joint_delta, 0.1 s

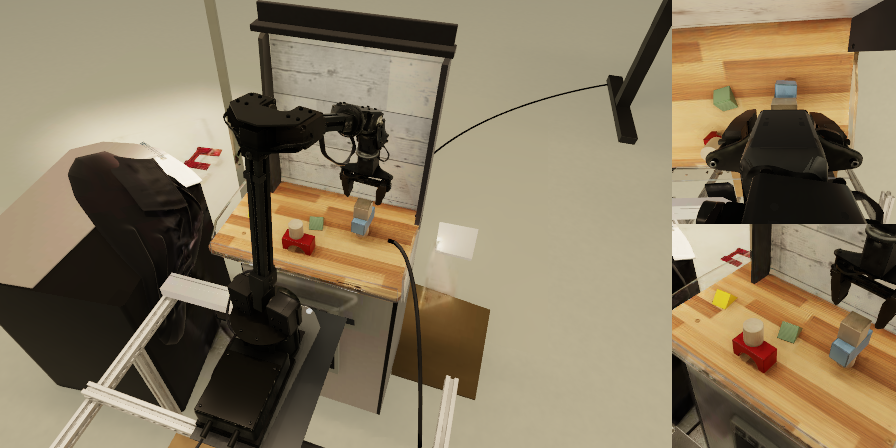R joints -12 8 18 3 64 -10, 302 -65 113, 1 2 -100, -7 -100 -2, 56. Camera -326 -215 666, 68 22 -70, 31 -95 0

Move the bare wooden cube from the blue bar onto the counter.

R502507515497477494500
